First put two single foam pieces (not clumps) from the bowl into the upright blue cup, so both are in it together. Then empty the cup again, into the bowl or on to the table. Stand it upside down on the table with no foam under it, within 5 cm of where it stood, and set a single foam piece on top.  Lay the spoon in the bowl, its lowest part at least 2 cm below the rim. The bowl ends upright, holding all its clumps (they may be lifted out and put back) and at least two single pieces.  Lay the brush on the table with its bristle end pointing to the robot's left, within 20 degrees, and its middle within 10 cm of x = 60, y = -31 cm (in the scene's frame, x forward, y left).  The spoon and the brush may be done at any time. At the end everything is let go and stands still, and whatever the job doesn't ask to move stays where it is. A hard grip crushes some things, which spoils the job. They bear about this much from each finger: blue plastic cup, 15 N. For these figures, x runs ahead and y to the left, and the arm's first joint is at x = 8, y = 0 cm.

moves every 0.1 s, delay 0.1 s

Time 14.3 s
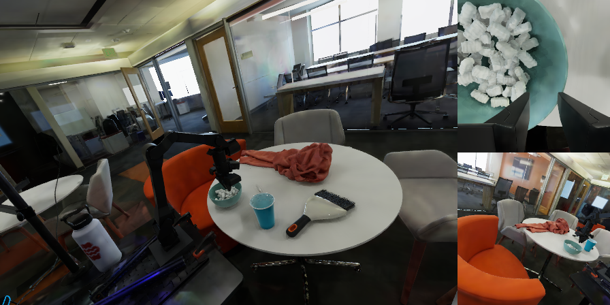C523 R466623437495600499556501417022

R487504504500496500500
R498500500
hold
hold
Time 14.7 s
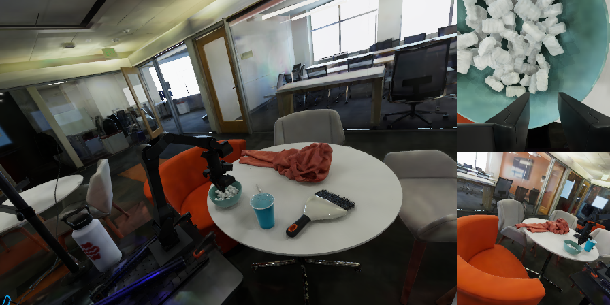C523 R460624439495600499560502420022

hold
R500506500
R500512500
R500515500500499500500
R500515500
R500512499
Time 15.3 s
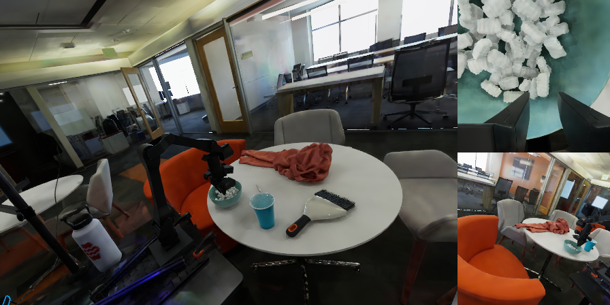C523 R460629439496600499561502420022

R501512500
R500513500
R499515499500499500500
R500515499
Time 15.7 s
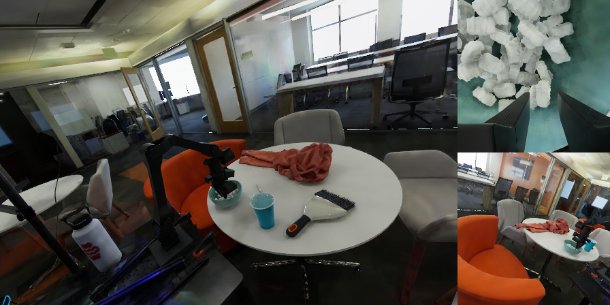C523 R460634439496600499561502421022

R500512499
R500509500
R500506500
R500504500
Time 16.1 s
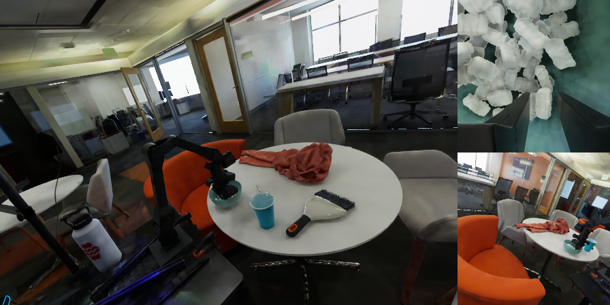C523 R460638439496600499561502421022

hold
R500500500500499500495
R500500500500499500495
R500500500500500500492
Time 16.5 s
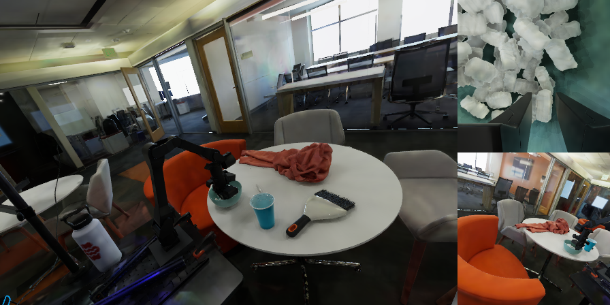C523 R460638439496600499562502421017

R500500500500500500493
R500500500500500500495
R500500500500500500495
R500500500500500500495
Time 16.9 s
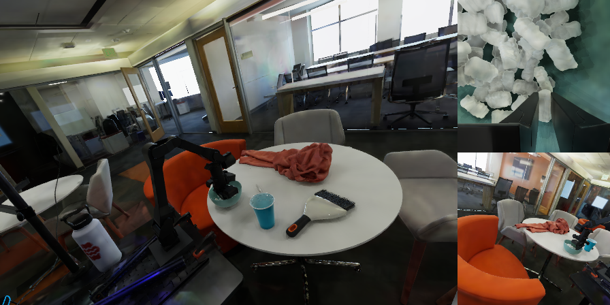C523 R460638439496600499562502421007

R500500500500500500495
R500500500500500500495
R500500500500500500495
R500500500500500500495
R500495500500500500506
R500489500
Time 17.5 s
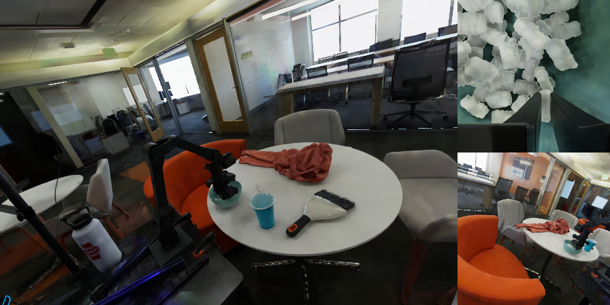C523 R460638439496600499562502421005

R500486500
R500485500
R500484500
R501484501
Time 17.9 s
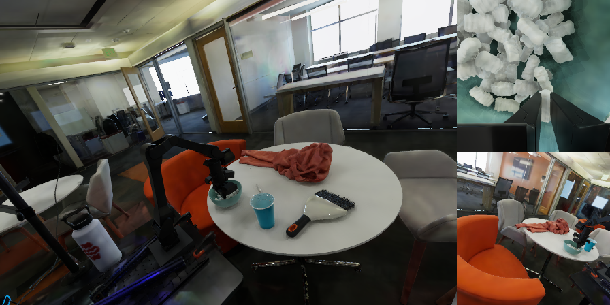C523 R460633439496600499562502421005

R500485500
R500485500
R500485500
R500491501
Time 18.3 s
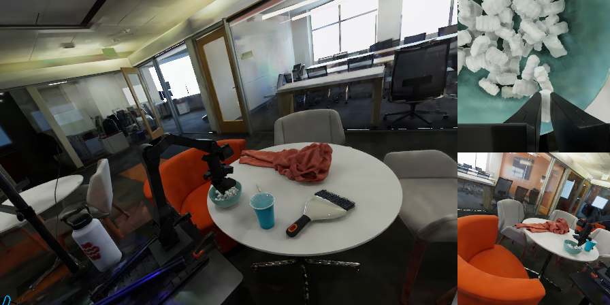C523 R460627439496600499562502421005

R501496501
hold
hold
hold
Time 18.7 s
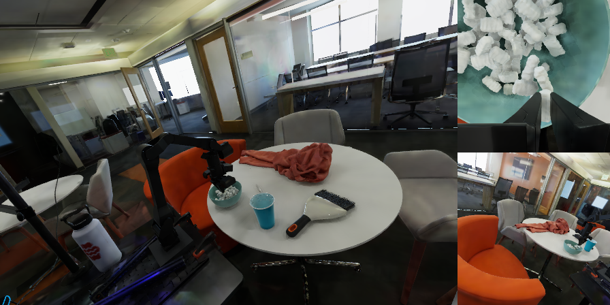C523 R460625439496600499562502422005

hold
R502500505
R504499511
R503499510
R504500510
R505501512
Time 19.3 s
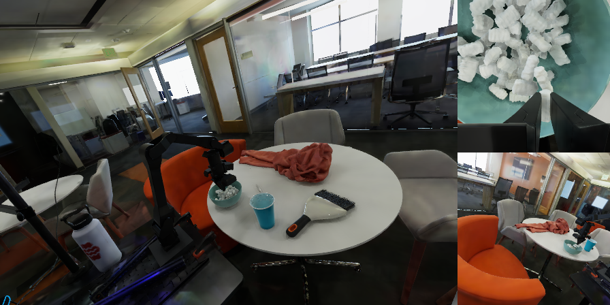C523 R461625443496600499562502422005

R504501510
R504501510
R505502512
R504502510
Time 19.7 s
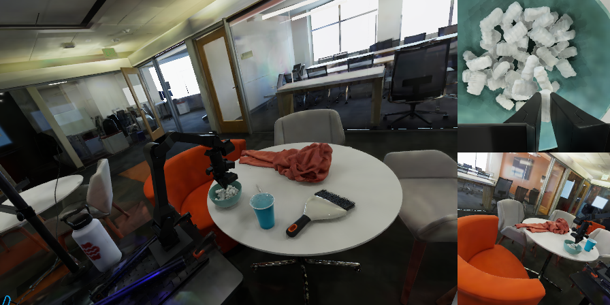C523 R463626447496600499562502422005

R503504509
R504506510
R504505508
R503508506
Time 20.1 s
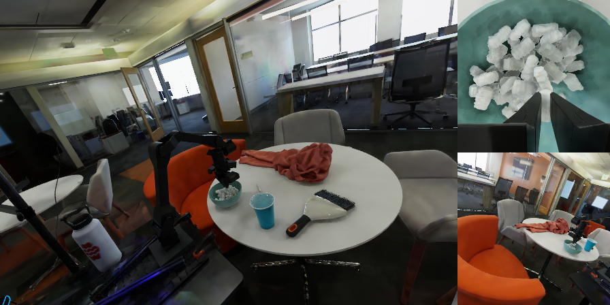C523 R464628451496600498562501422005

R502512505
R501510504
R500504501
hold
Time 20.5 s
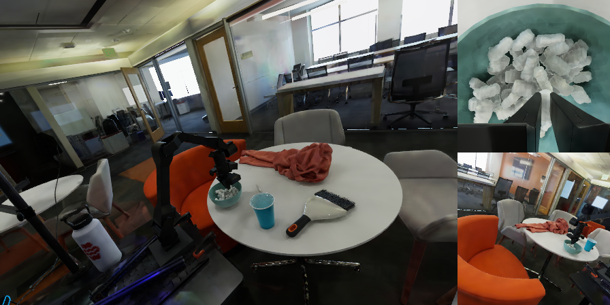C523 R465631453496600498562501422005

R500500500500500500522
R500500500500500500522
R501500500500500500513
hold
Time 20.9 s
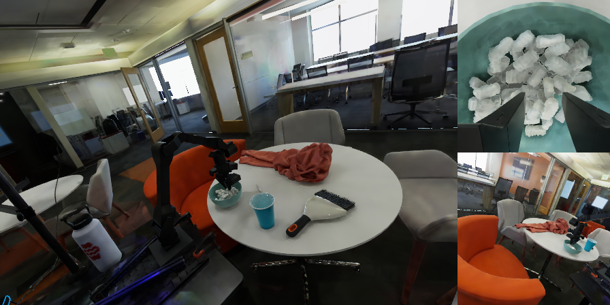C523 R465631452496600498562501422029

hold
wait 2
R500494500
R500489500
R499488498499493501500
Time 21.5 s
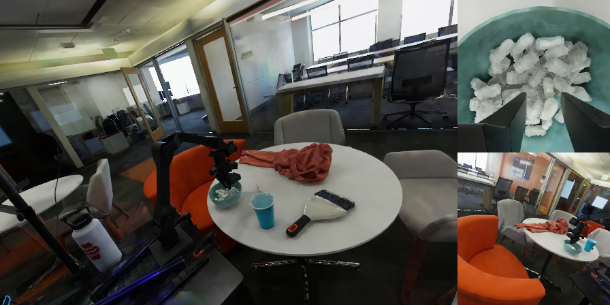C523 R465630453496600499562501422027

R499489497499485501500
R498491495498481501500
R497493493498481501500
R496495491498482501500
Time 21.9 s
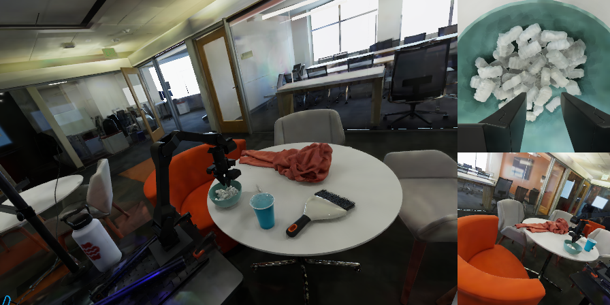C523 R464626451494600496578502437027

R497497491499483501500
R497499494499489501500
R498499494499490501500
R498499494499488501500
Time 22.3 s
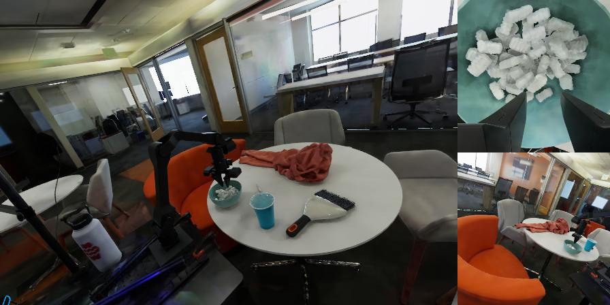C523 R463625449494600494587502451027

R497499493499488500500
R497499494499489500505
R497500494498490501505
R498500495499490501500
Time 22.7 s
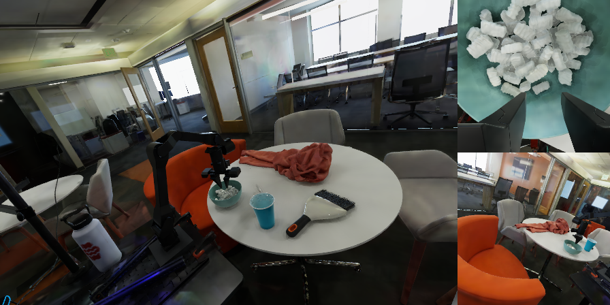C523 R461624447494600492594503465030

R498500495499491501500
R498500495499492500500
R498500495499492500500
R498500496499492501500
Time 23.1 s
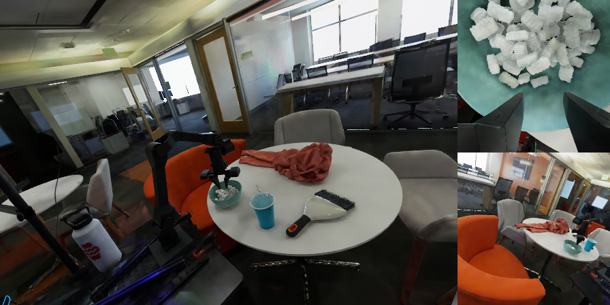C523 R460624445494599490597503477032

R499500496499492501500
R499500496499493501500
R499500496499493500500
R498500495499493500500
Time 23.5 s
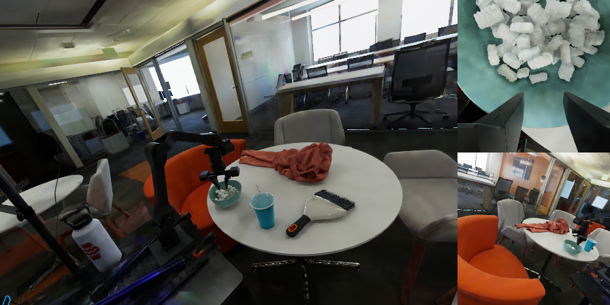C523 R460624444495599489599504488032

R498500495499492500500
R498501495499491501500
R498500496500493501500
R499500498500497500500
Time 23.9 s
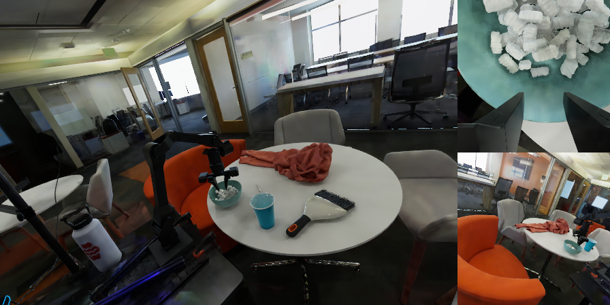C523 R459624442495599487600505498032

hold
hold
hold
R500503500499508499495
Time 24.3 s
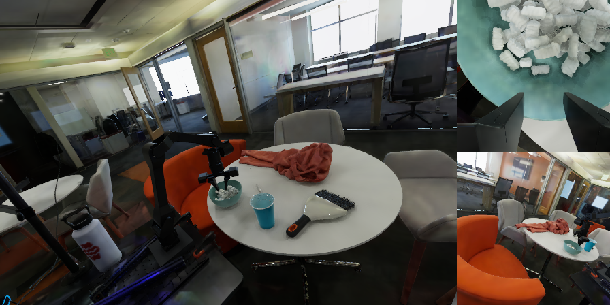C523 R458624441495599487600505500032

R500505500499516498495
R500505500499521497492
R500505500498521497492
R500505500498521497492
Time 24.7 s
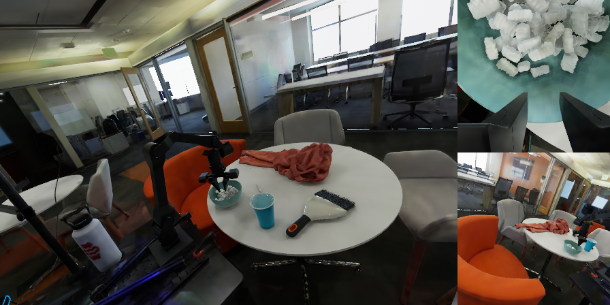C523 R459626442496599486598501478019

R500505500498520497500
R501505500499520496500
R500505500499521496500
R500505499498521497500
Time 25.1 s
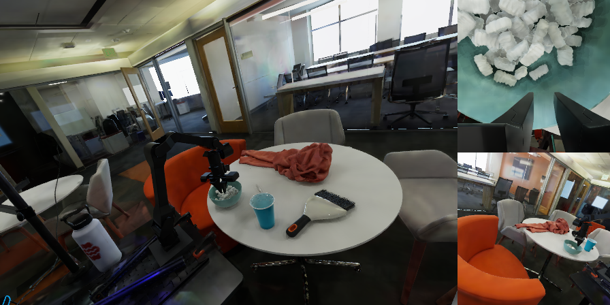C523 R460628441497599485586495449016

R500505499498521497500
R500505500498521497500
R500505500499520497500
R500503500500512498500
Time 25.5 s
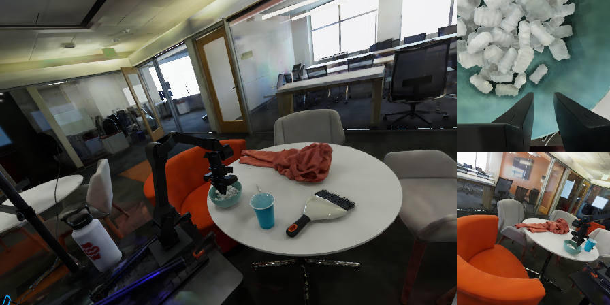C523 R460630441497598483569490429016

R500503500499512498500
R500504500498516497500
R501503500499513498500
R500503500499513498500
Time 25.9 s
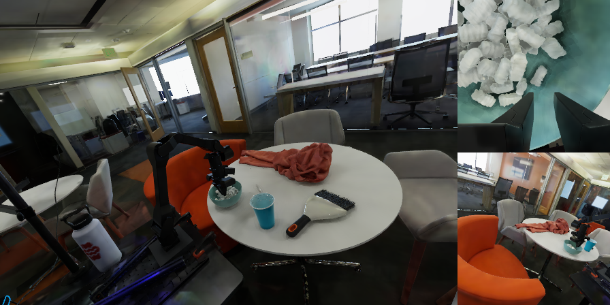C523 R461631441497598482554487417016

R500504500499516497500
R500503500499513498500
R500503500499513498500
R501504500499516498500
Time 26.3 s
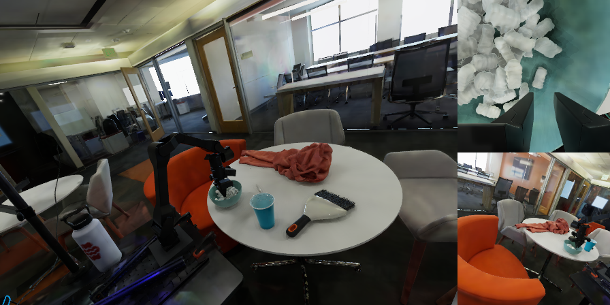C523 R461632440497598481538484409016

R500503500499512498500
R500503499499512498500
R500504500499516497500
R500503499499513498500
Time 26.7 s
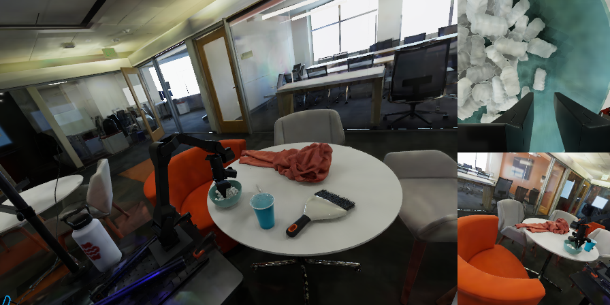C523 R461634440496598480520481404016

R500501500500505499500
hold
hold
hold
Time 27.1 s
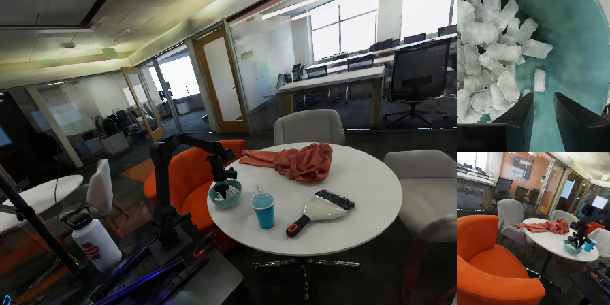C523 R461634439496598480511481403016

hold
R499506500500500500495
R498512498500500500495
R497515499500500500495
R497515499
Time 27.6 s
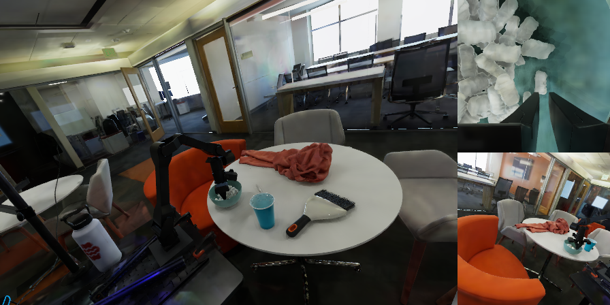C523 R461637439496598480511481403009

R498511499
R499510498
R499511499
R499510498
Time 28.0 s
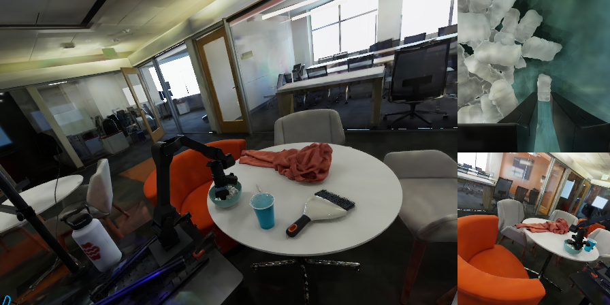C523 R460642438496598480511480403010

R500507499
R500505500
R500505501
R499503501
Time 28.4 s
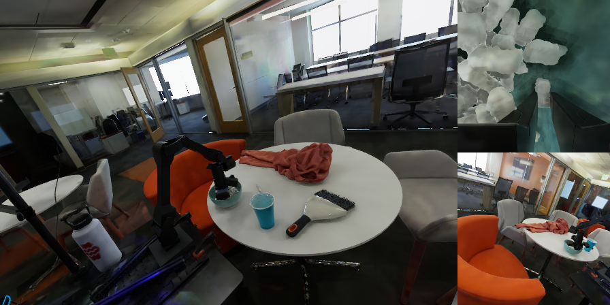C523 R460644438496598480511481402010

R499502500
hold
hold
R500500500500500500495
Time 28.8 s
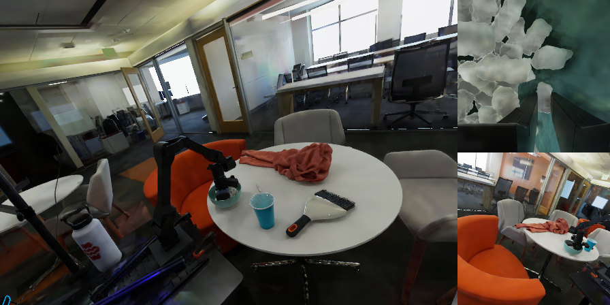C523 R460645438496598480511481402010

R500500500500500500495
hold
hold
hold
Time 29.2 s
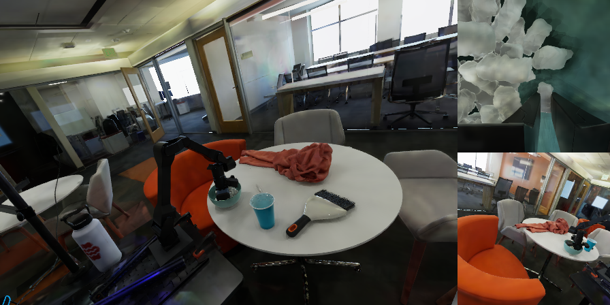C523 R460645438496598480511481402006

hold
R500495501
R500489503
R500485502
R500485500
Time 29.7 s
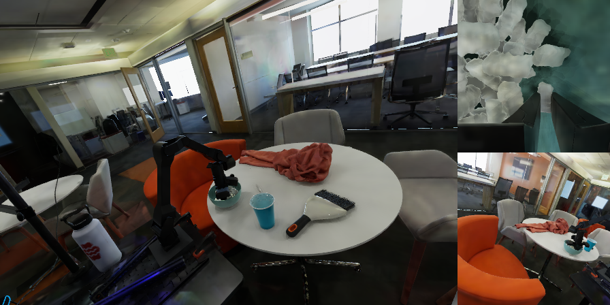C523 R460642439496598480511481403006

R500485500
R501484499
R501484500
R500485500
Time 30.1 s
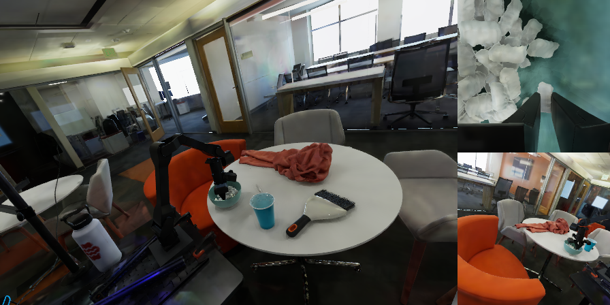C523 R460636439496598480511481403006

R500485500
R500485500
R500484500
R500484499
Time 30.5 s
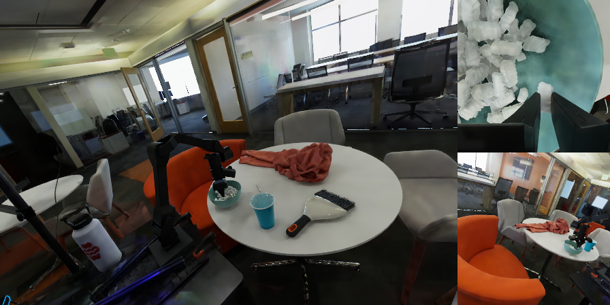C523 R460631439496598480511481402006

R500491499
R500497500
hold
hold
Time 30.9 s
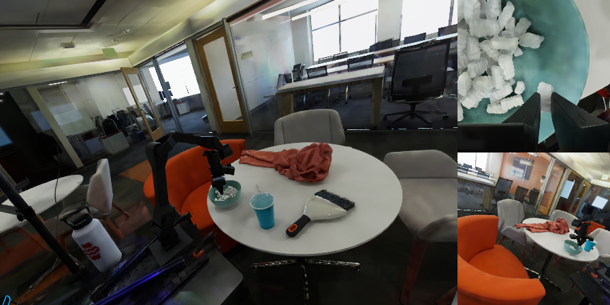C523 R460627438496598480511480403006

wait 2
R504498499
R515494495502500501500
R531487489504501502500
R545481480505501502500
R553477471506501502500
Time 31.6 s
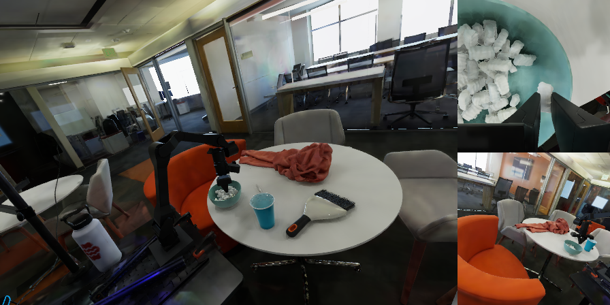C523 R469624436494599484510485402006

R556475461507501501500
R555473452508501499500
R550474445507501498500
R542476443506501498500
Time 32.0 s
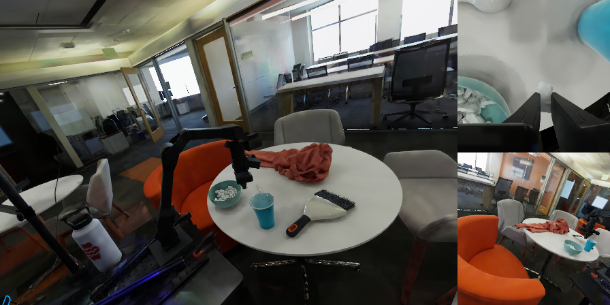C523 R494613417494600495508496400006

R531479447505500498500
R521484457504500498500
R511490473
R505496489
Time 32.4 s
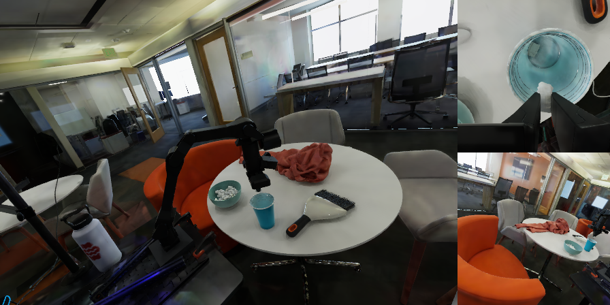C523 R504607400495600501508501400006

hold
hold
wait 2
R500506500
R500512500
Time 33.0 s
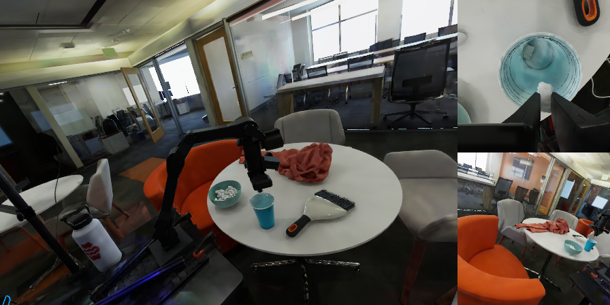C523 R504606399495600501508501400006

R500515501
R500514501
R500514501
R500514500
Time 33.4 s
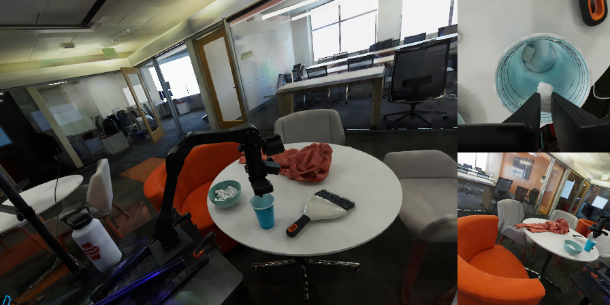C523 R504612399495600501508501400006

R500514500
R500515500
R500514500
R500513500
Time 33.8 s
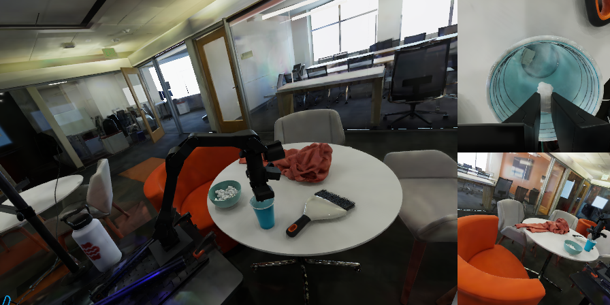C523 R504618399495600501508501400006

R499513500
R499511500
R500510500
R500509500
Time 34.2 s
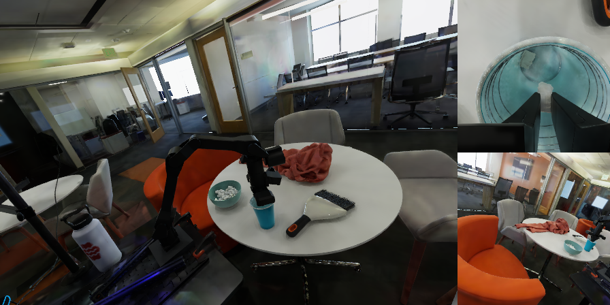C523 R504623399495600501508501400006

R500508500
R500507500
R500507500
R499507500
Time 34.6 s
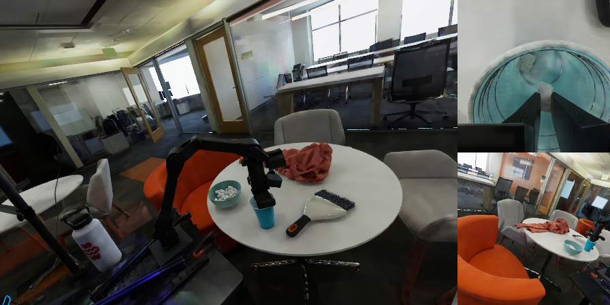C523 R504626399495600501508501400006

R500506500
R500505500
R499505500
R499505500
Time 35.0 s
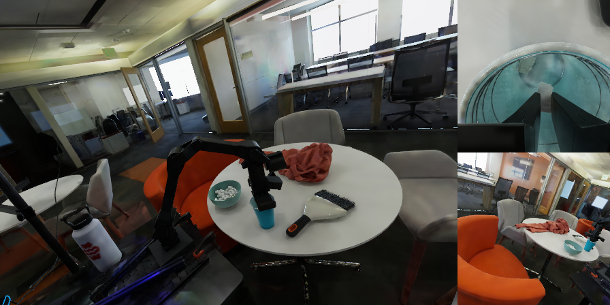C523 R504628399495600501508501400006

R500505500
R500505500
R500505500
R500505500
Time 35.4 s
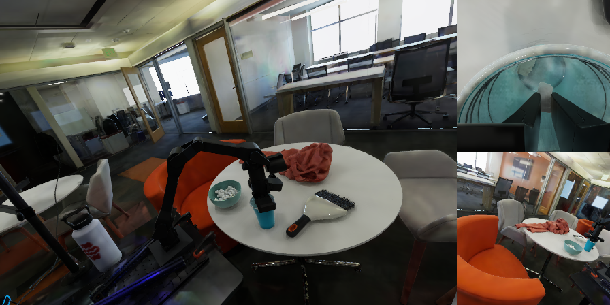C523 R504630399495600501508501400006

R500505500
R500505500
R500504500
R499502500500500500512
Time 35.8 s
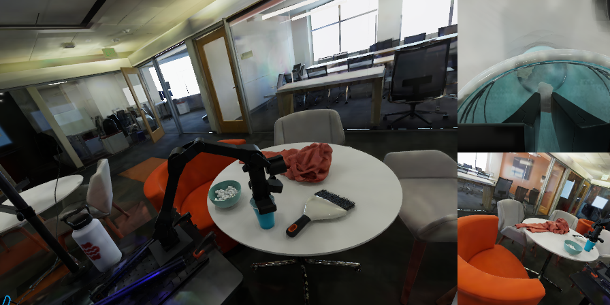C523 R504631399495600501508501400006

R499500500500500500512
R500500500500500500508
hold
hold
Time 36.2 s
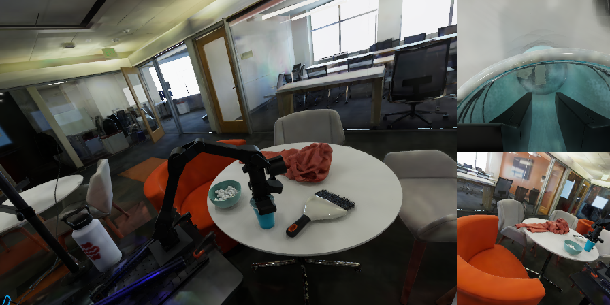C523 R504632399495600501508501400018

hold
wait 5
R500494500
R500488500
R500484500
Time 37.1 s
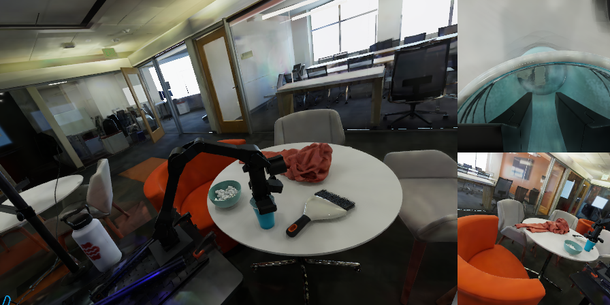C523 R504630399495600501508501400018

R500485500
R500485500
R500490500
R500489500
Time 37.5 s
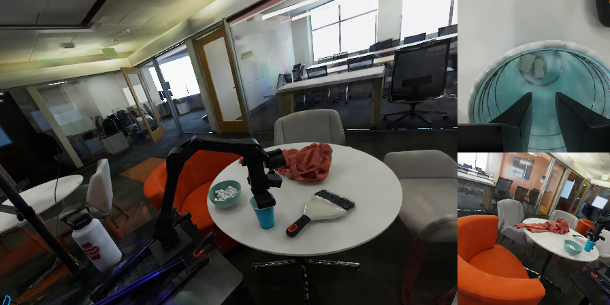C523 R504625399495600501508501400018

R500487500
R500484500
R500485500
R501485500
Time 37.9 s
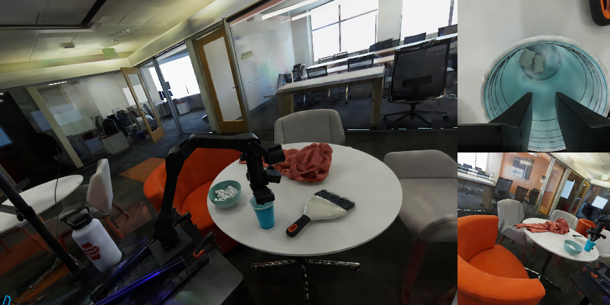C523 R504619399495600501508501400018

R500489500
R497491500501500493500
R494490500501500486500
R496490499501500486500
